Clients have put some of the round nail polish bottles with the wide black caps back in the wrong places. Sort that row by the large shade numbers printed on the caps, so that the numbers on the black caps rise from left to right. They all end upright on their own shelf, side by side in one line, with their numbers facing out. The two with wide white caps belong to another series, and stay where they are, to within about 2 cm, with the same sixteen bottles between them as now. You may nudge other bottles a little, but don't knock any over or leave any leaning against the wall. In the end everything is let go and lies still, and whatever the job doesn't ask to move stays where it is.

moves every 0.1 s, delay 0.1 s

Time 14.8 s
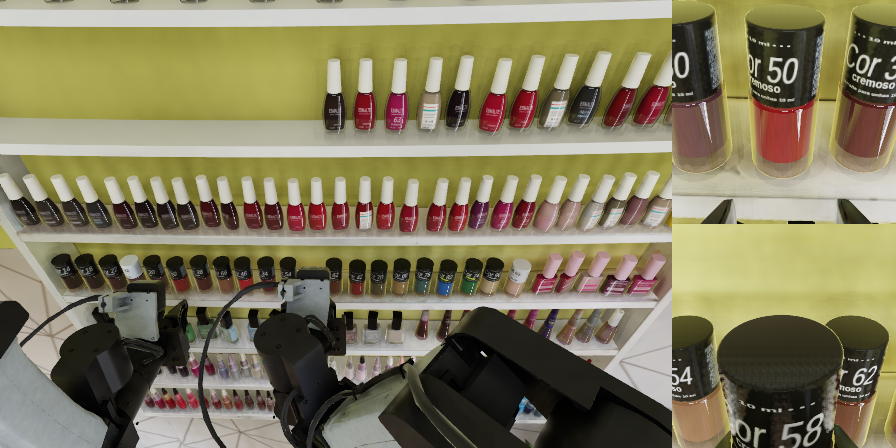C539 R492614349503515599600499497028 L435622349501520598600499499034

R494511497 L503491493
R497506498 L503491493
L503491495
L502493497
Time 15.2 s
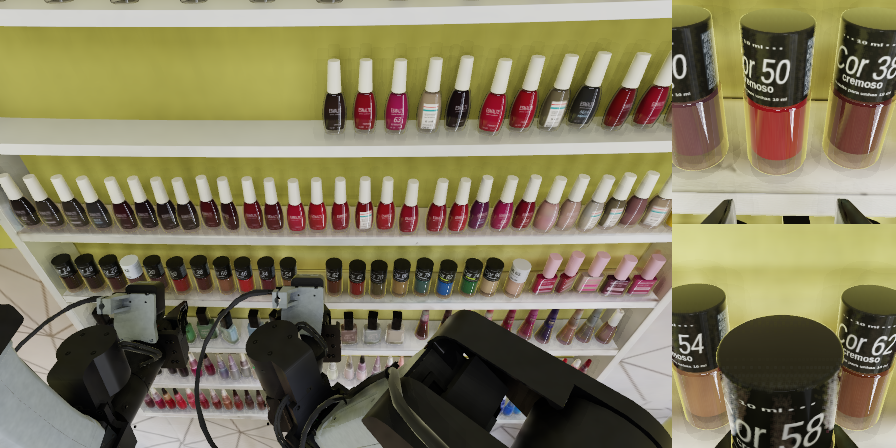C539 R490617348503517599600499497028 L435620348502519598600499498034

L502497499
L501500499
hold
hold
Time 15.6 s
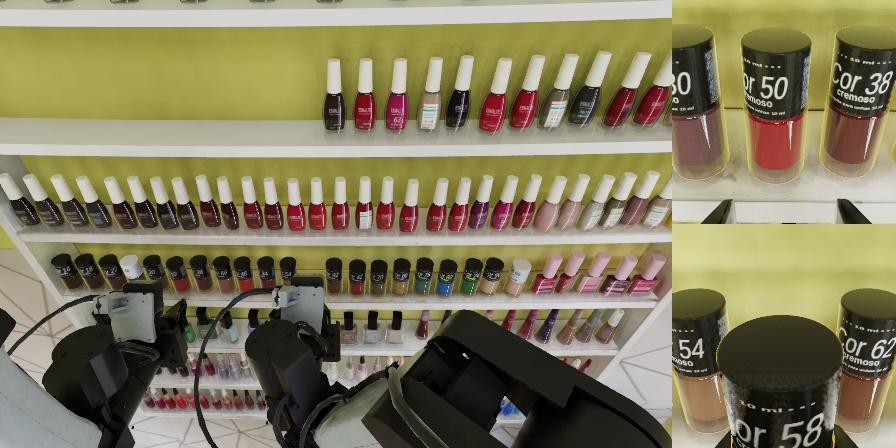C539 R490616349503517599600499497028 L435619348503518598600499498034

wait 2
R500501503 L500500504
R501501507 L499501508
R502502514 L498501517
R503503521 L497502526
R504503521 L498503527
R506502519 L498509521
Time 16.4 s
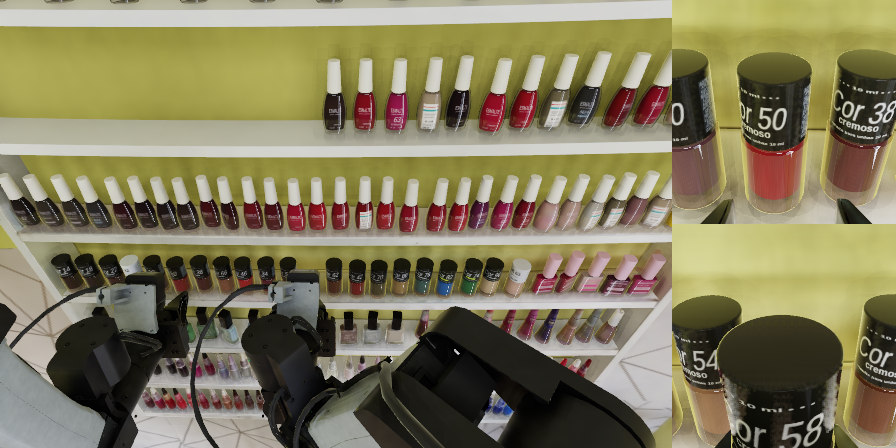C539 R489617352503516599600500497028 L436617353503516599600499497034

R506501512 L498509513
R504501508 L498509510
R504501506 L498508508
R505501506 L498508507
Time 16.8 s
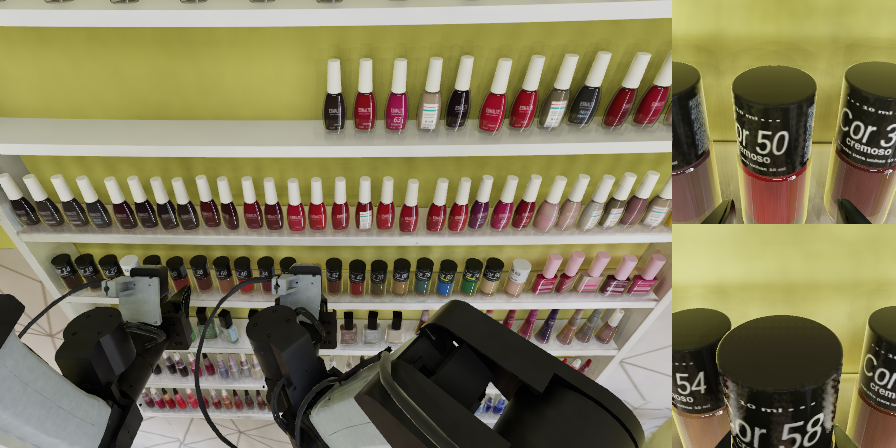C539 R489617354502516599600500497028 L436618354503516599600499497034

R505501506 L498508507
R506501505 L498508507
R505501507 L498506508
R503501508 L498503508
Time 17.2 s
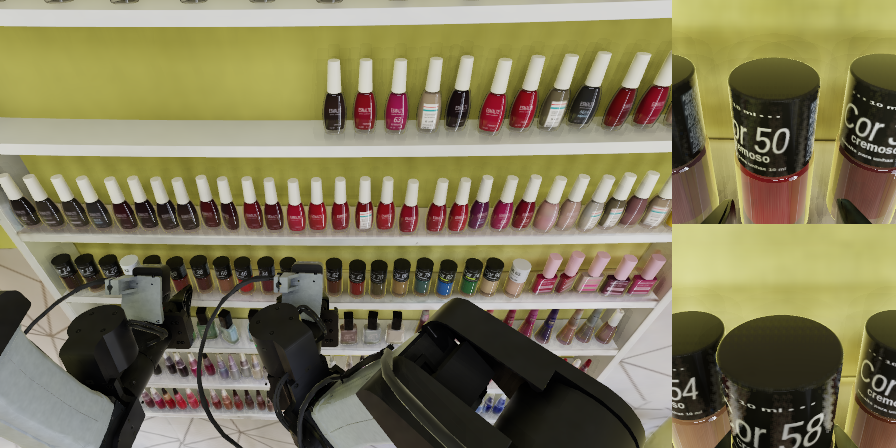C539 R490617355503517599600499497028 L436620356503518598600499497034

R501504513 L498501513
R500506517 L499501517
R501509515 L499501516
R501510512 L499501512
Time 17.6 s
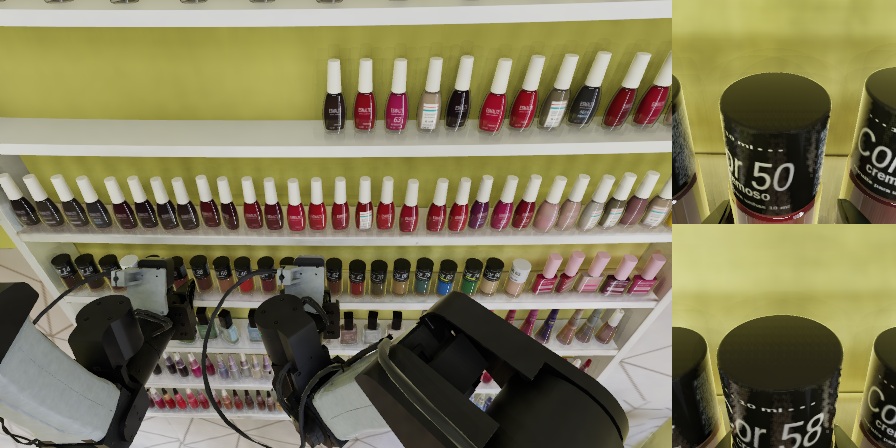C539 R491619360503517599600499497028 L435620361503518598600499497034

R500508506 L499501507500500500487
R499504503 L499501503500500500487
L499501501499500500492
L499500501499500500493
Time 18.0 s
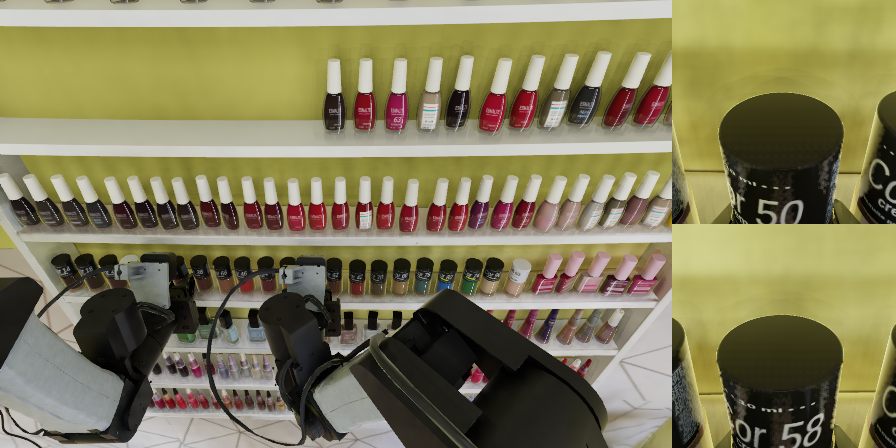C539 R491621362503517598600499497028 L435619362503518598600499497028

R500501500500499500514 L499492500500500500493
R500501500500499500505 L499484499
R499499499 L499480492
R499498497 L499476487
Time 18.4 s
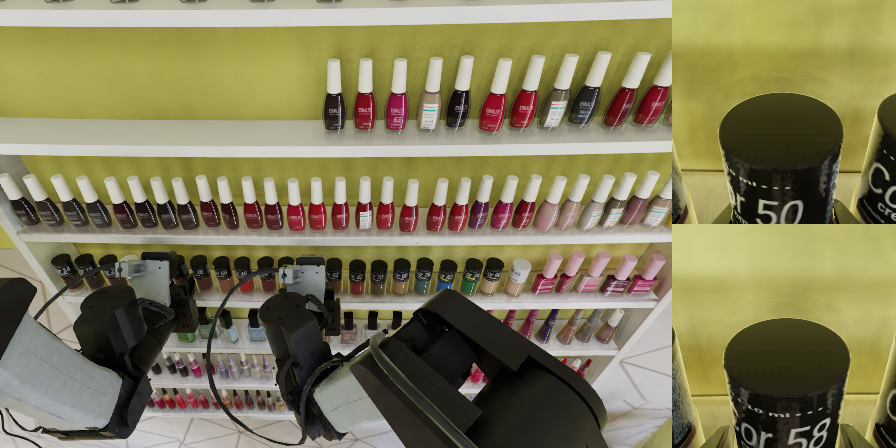C539 R490621362502517599600499498033 L436619362503521598600499497028

R499494489 L498479476
R499491482 L498485468
R500491471 L496491465
R500487463 L494491467
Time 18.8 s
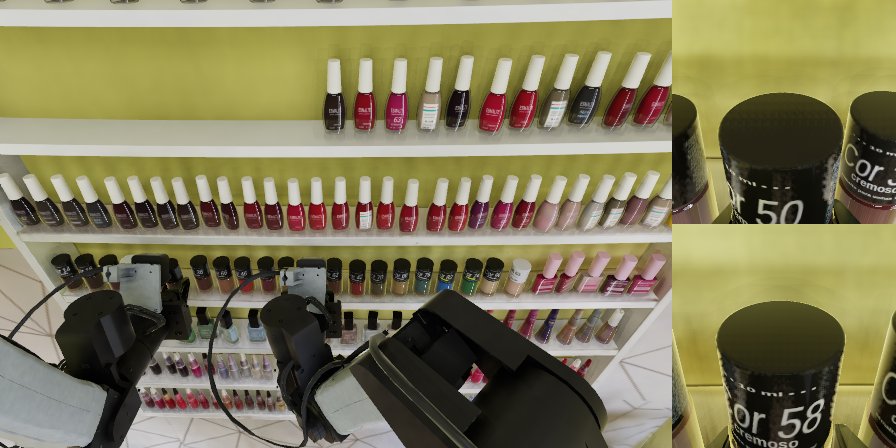C539 R492623359502519598600497498033 L435616354504521598600499497028

R490482464502501502500 L481490475
R484482469503501503500 L469491481
R468484477503502504500 L451492489
R455486484502503503500 L442493493502502500490
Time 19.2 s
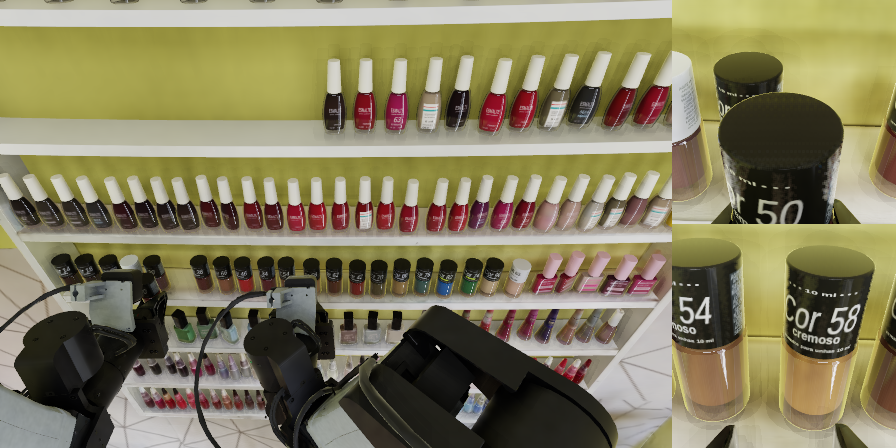C539 R486622351501519598600495500033 L424616348500520598600499500028

R436486491503503504500 L447493497502504501490
R428495493502503504500 L457493502503506501490
R438505492501503502500 L478495503503507501490
R449505492501503502500 L490498502501506500490
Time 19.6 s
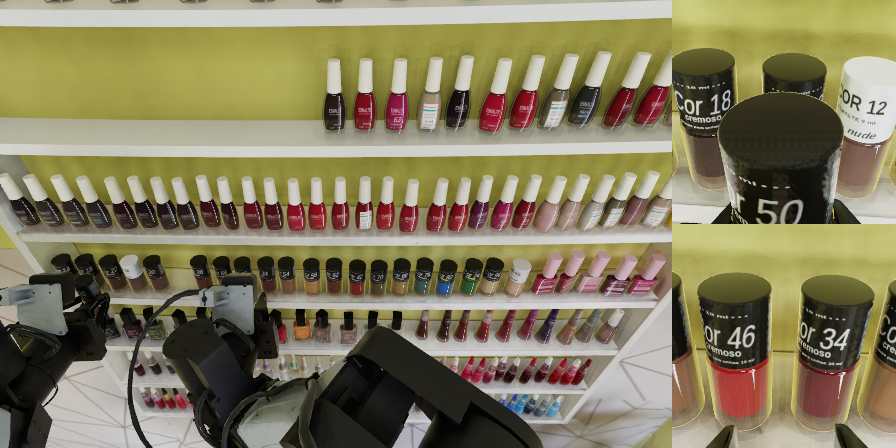C539 R462620350500517598600496501033 L405615348498519598600499502028

R470501494501504502500 L500498502501505500490
R483498494501504503500 L501496502501504500490
R494498494501504502500 L500497502
R497499494501503502500 L499497502
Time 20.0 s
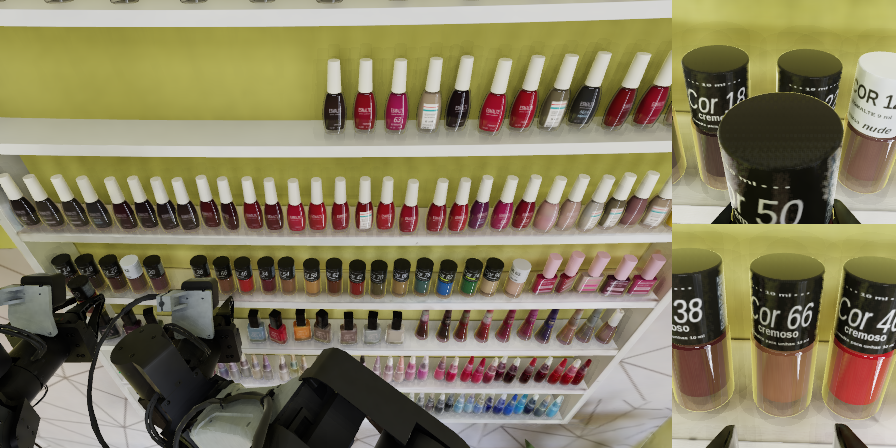C539 R454619351501517599600498499033 L405615348503519598600498497028

R497501492 L499496502
R497503492 L498497502
R496502492 L498497501
R496502492 L498498501
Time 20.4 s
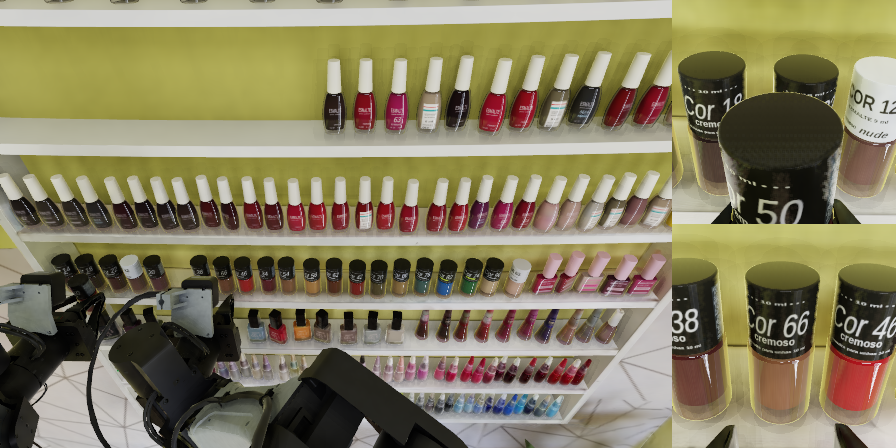C539 R454620351503516599600498498033 L405614348504518598600498497028

R496501493
R498501496
hold
hold
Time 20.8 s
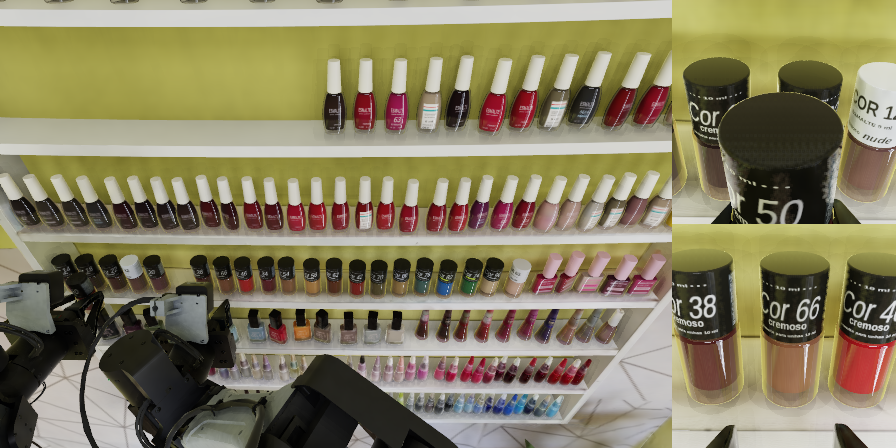C539 R453620349503516599600499497033 L405614348504518598600498497028

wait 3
R501500504
R502501508
R503502516
R503503523
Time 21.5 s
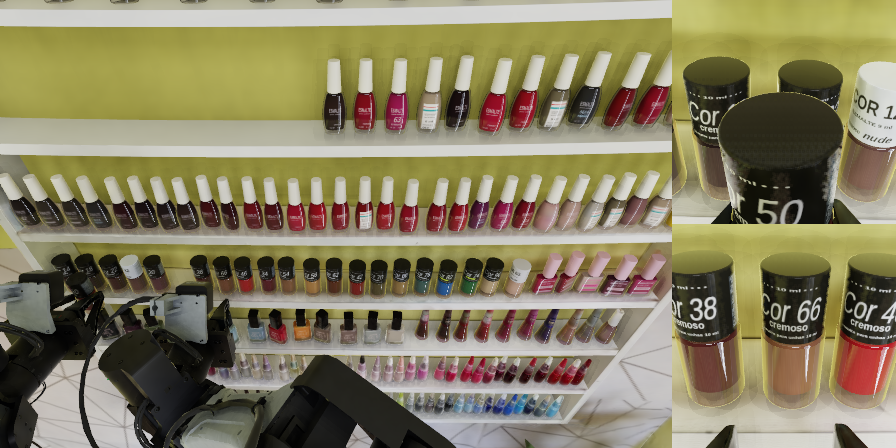C539 R452620349503516599600499497033 L405614348504518598600498497028

R505503525
R506503523
R505501515
R501500508499498498500
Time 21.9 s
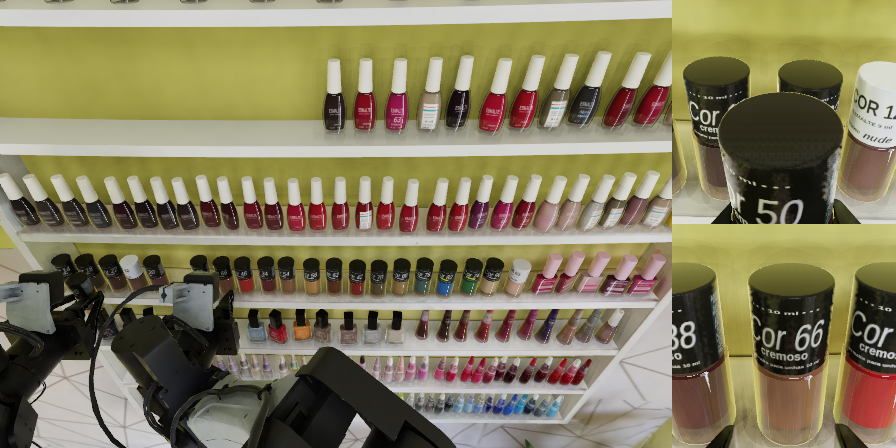C539 R454621355504516599600500496033 L405614348504518598600498497028

R501500505499498498500
R501500505
R502500505
R502499505
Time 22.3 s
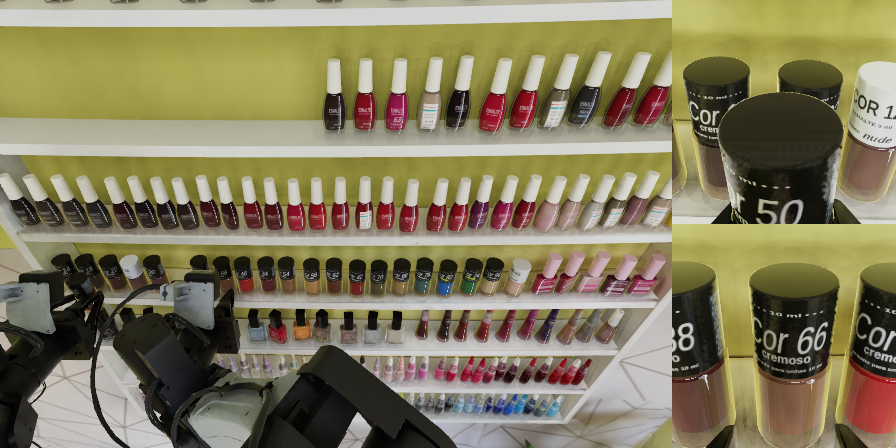C539 R453621355503516599600500497033 L405614348504518598600498497028

R502499508
R503499510
R502499514
R501501518
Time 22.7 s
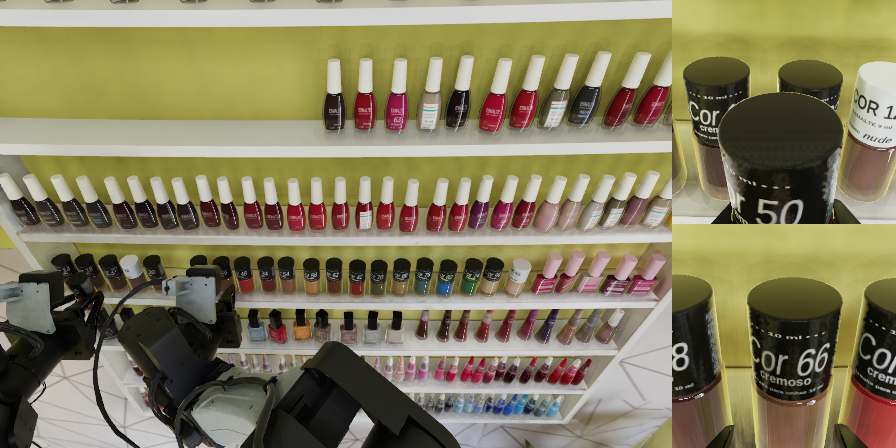C539 R454620358503516599600499497033 L405614348504518598600498497028

R501503516
R501503512
R500503506500499499487
R499502503500499500487
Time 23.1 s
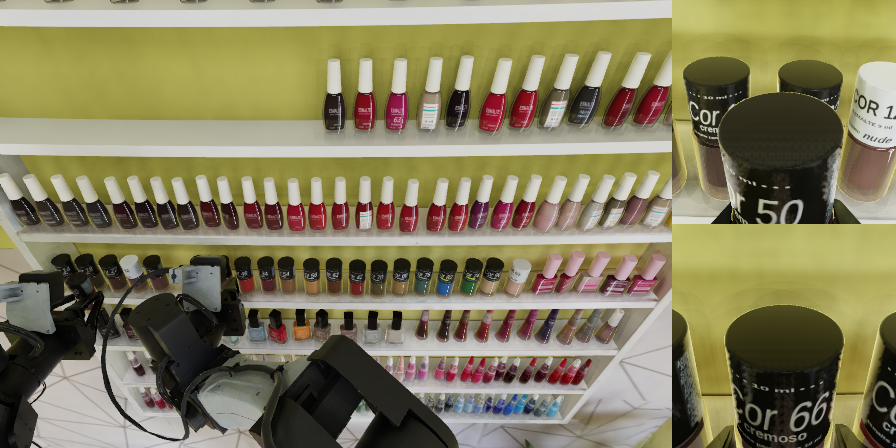C539 R454620362503517599600499497028 L405614348504518598600498497028

R499502501500499500492
R499502501500500500493
R500502501500500500493
R500500501
R500499500
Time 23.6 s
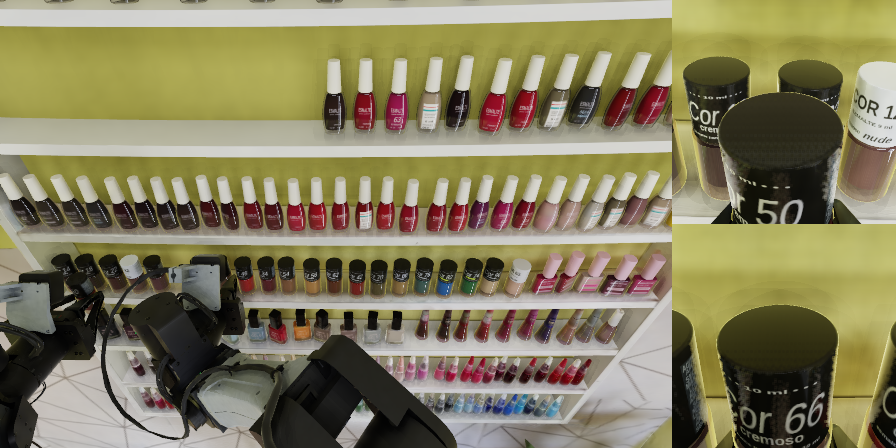C539 R454620363502516599600499498027 L405614348504518598600498497028

R500492500
R499484499
R499480493
R499476487
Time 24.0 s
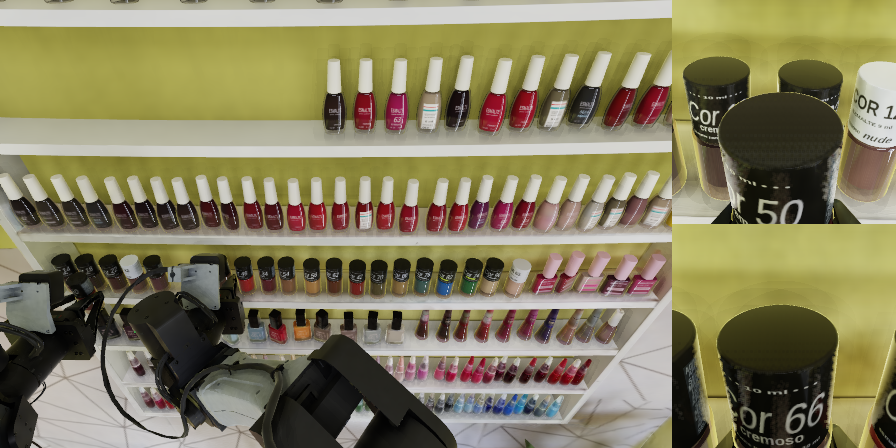C539 R454620363503517598600498498027 L405614348504518598600498497028

R499477476
R501477467
R500477461 L502500500
R499478459502500503490 L504500500
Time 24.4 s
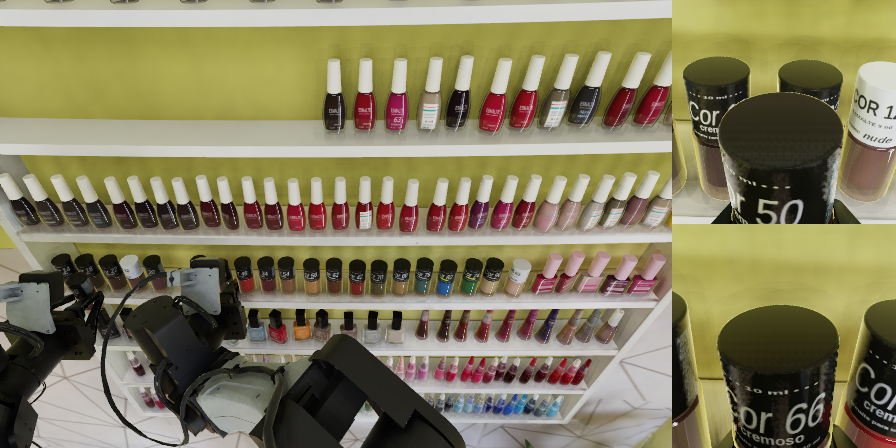C539 R455620357503519598600494498027 L405614348504518598600498497028

R514478466502501504490 L518501500
R529478474502501504490 L531501500
R552477484503502505490 L554502498
R567473491503502506490 L568504495
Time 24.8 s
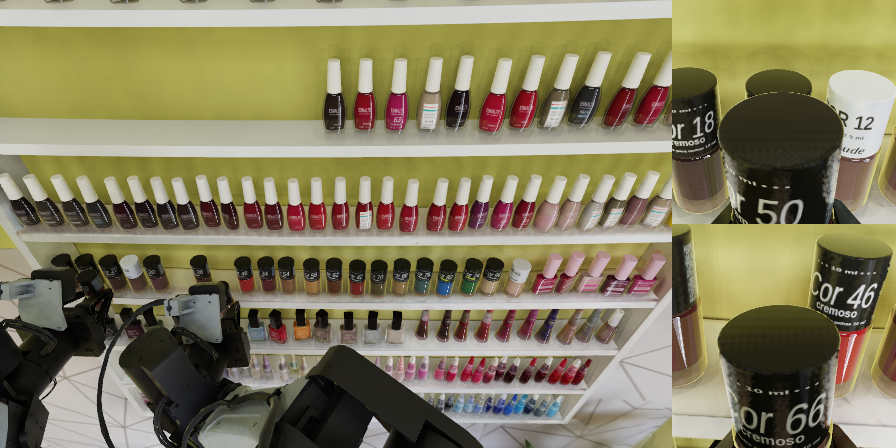C539 R461622347501519598600494500027 L413615350506518598600500494028

R580473498503502504490 L575500494500496499490
R584476501502501503490 L572495494501493499490
R582481498 L561496493501491499490
R578484495 L550496492501490499490
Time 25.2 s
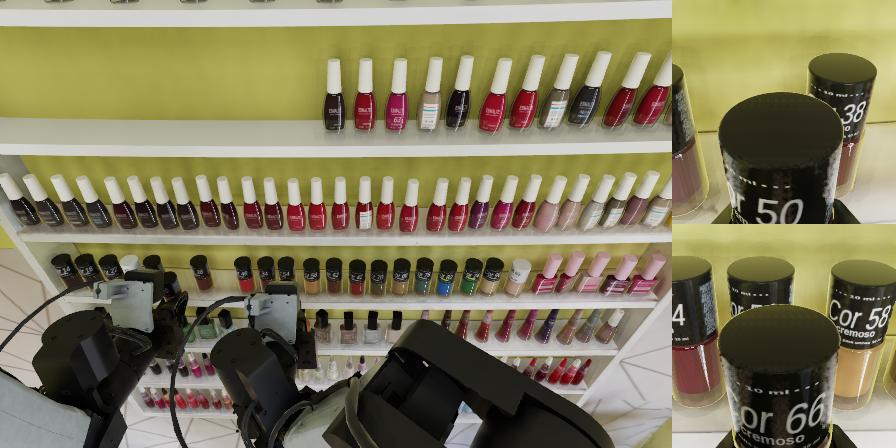C539 R490619347505518598600497495027 L444616350512520597599501488028

R576485494501497501490 L529496493501489499490
R576486495502497501490 L515496494501490498490
R575487495502496501490 L502496496501492498490
R574489494501495501490 L497496498501493498490
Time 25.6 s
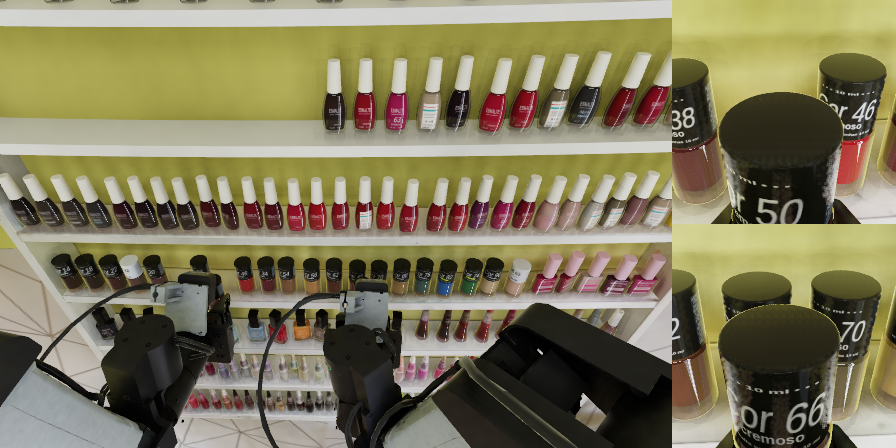C539 R519618347507518598600498493027 L453616348506519598600502493028

R572489494501494501490 L497496498501495498490
R569488494502494501490 L500496498501497498490
R561488493503493501490 L501496498
R552490492502492501490 L502496498
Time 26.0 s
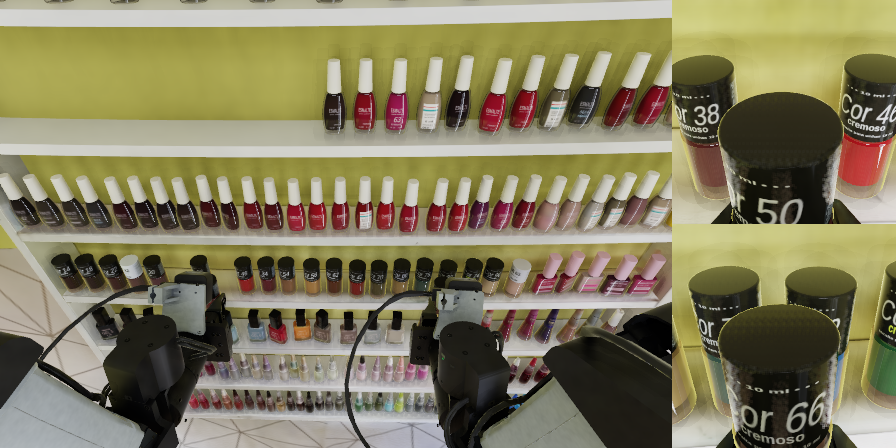C539 R548619347510519598599499490027 L452616348503519598600501496028

R533489493502491501490 L501496498
R517487494503491501490 L500496498
R501486494504492501490 L500496499
R495486494504494500490 L500497499
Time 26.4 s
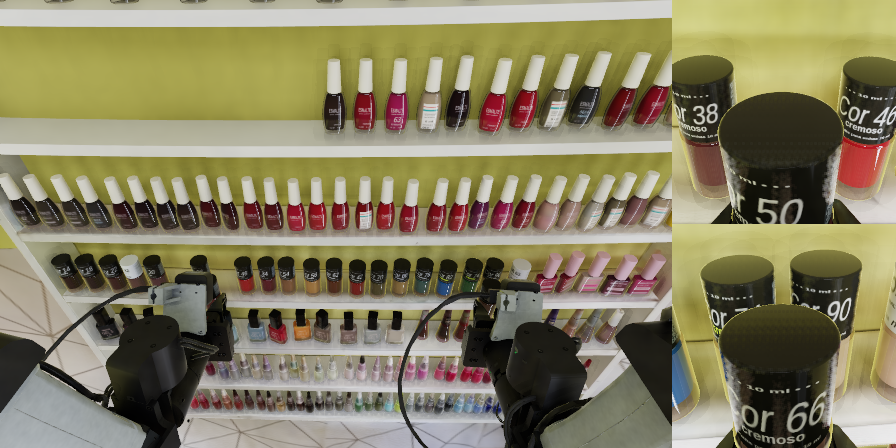C539 R560619346506521598600500494027 L453615348502519598600500498028

R494487494504496500490
R497487494503498500490
R498488494503499500490
R499488494503499500490
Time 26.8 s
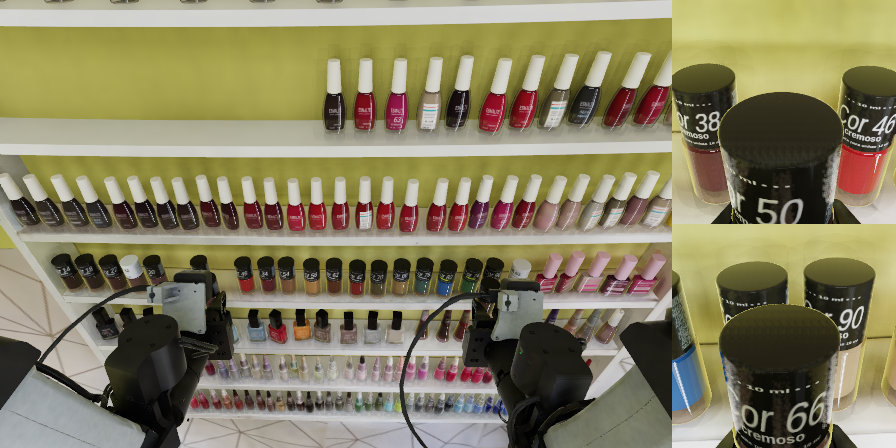C539 R558618346504520598600500496027 L453615348502518598600500498028

R499491495
R499494497
R500497498
hold
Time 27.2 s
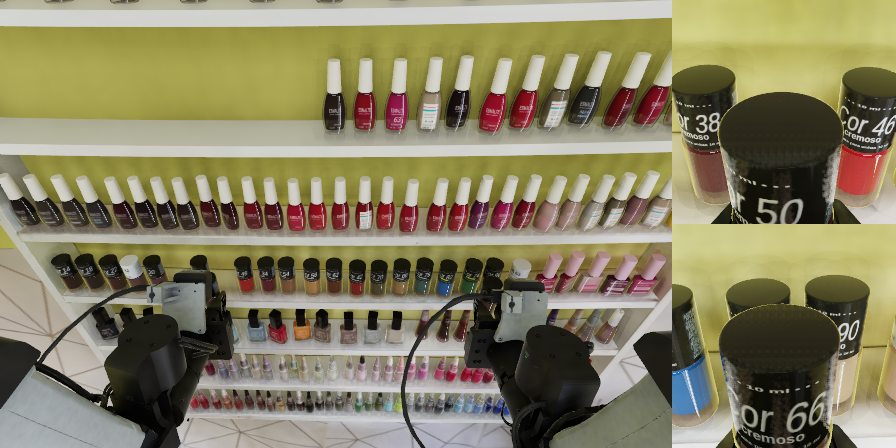C539 R558616345503518598600500497027 L453615348502518598600500498028

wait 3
L500502502
L500502506
L501503515
L501505524
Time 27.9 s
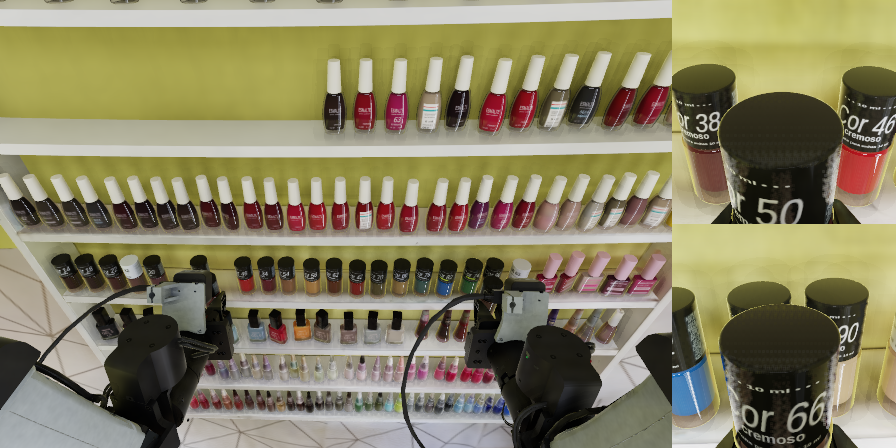C539 R558616345503517598600500497027 L453615348502518598600500498028

L502505527
L501508522
L499508515
L498507511
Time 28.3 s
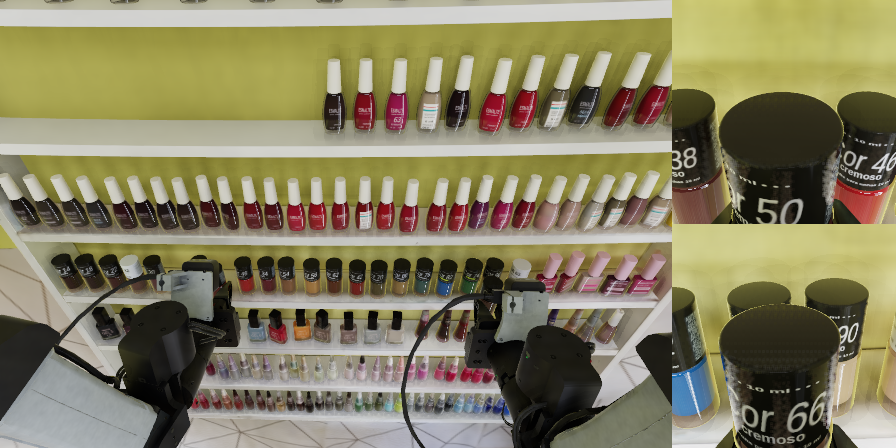C539 R558616345503517598600500497027 L454615354503517598600499497028

L498507509
L498506509
L498506509
L499505506
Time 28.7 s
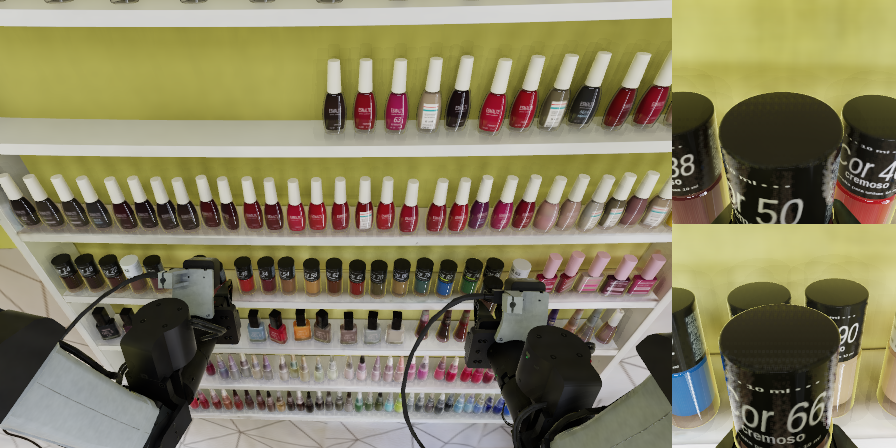C539 R558616345503517598600500497027 L454616355503518598600499497028

L500503506
L500502507
L500503513
L500506517
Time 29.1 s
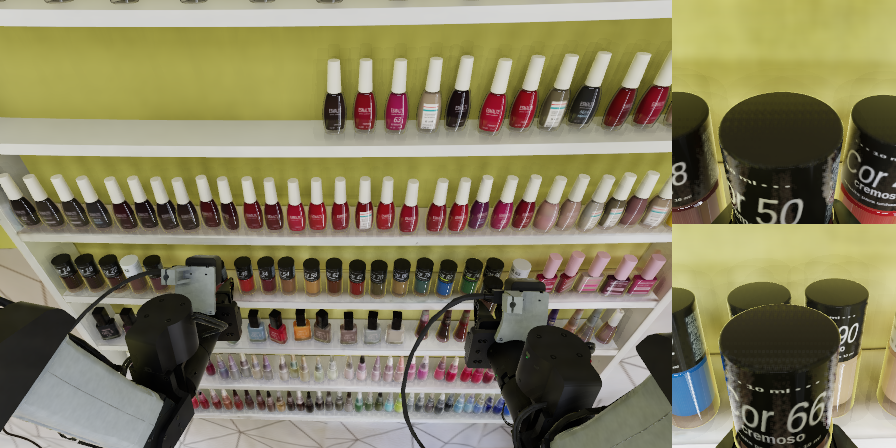C539 R558616345503517598600500497027 L454617358503518598600499497028

L500508515
L500510511
L500508506
L500505503
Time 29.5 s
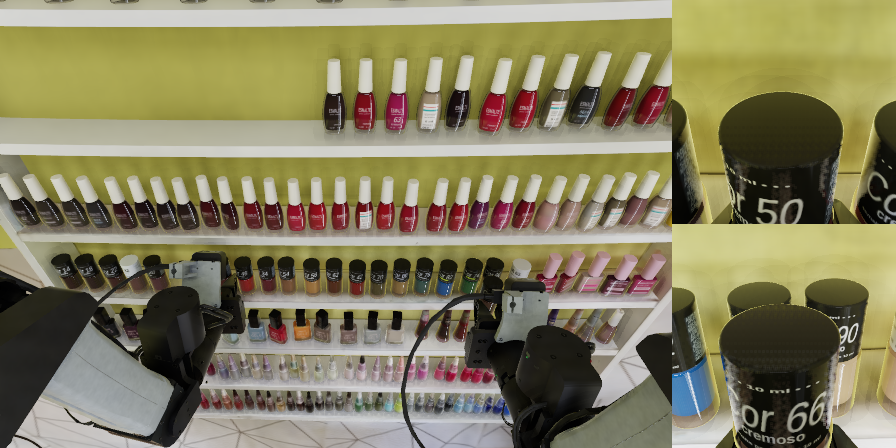C539 R558616345503517598600500497027 L454620362503519598600499497028

hold
hold
L500502500500500501514
L500502500500500501505
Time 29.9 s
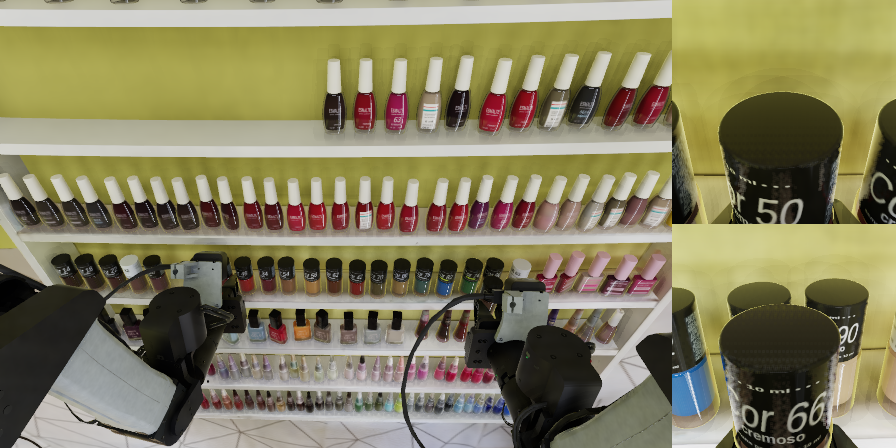C539 R558616345503517598600500497027 L454620362503519598600499497031

hold
hold
hold
hold
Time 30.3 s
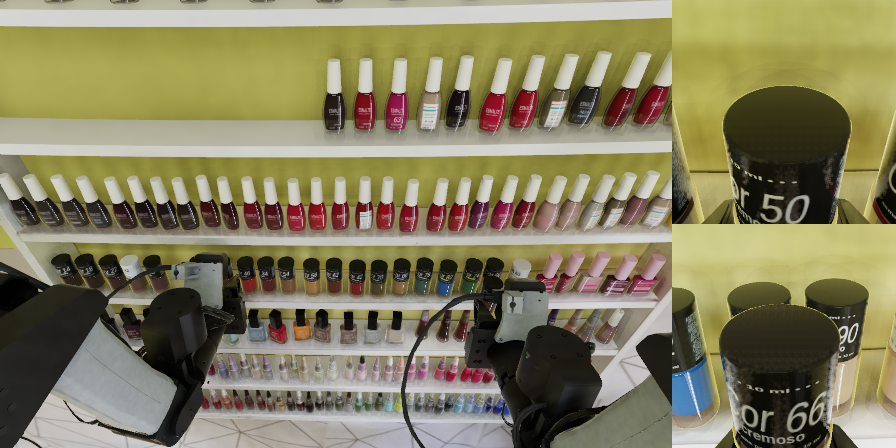C539 R558616345503517598600500497028 L454620362503519598600500497033

hold
L500498498
L500496497
L500492489
L500488482
L499488471
L500489464
L506493466
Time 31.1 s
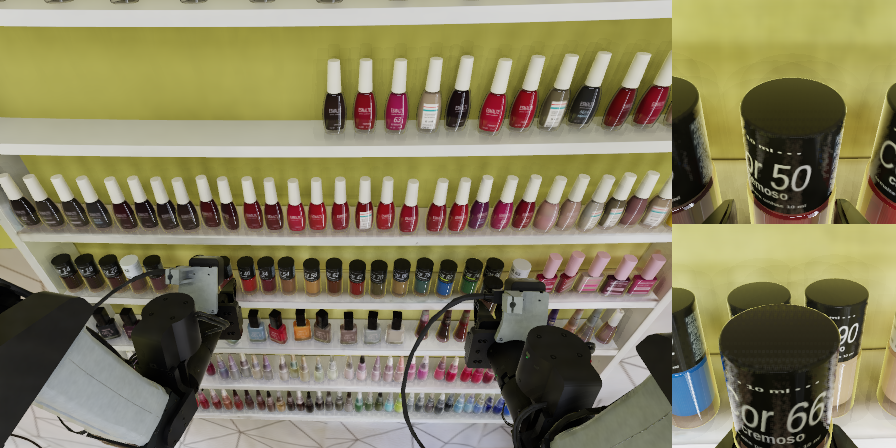C539 R558616345503517598600500497028 L453619356503519598600500497033

L514496469
L530498478
L541500485
L539500490501497499500
